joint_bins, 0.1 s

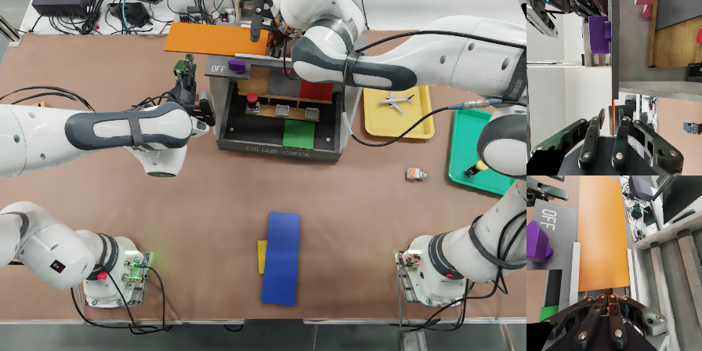R joints 25 20 21 -91 -19 139 -31, 584 -1 360, 41 26 -87, 91 -13 39, 0. L joints -36 -12 -8 -151 136 123 -65, 511 234 362, 99 -13 0, 0 0 -100, 30. Camera -88 16 1042, 35 1 -94, 0 -100 -1

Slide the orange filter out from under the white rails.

129 130 128 131 127 127 129 1 128 128 128 128 128 128 128 91
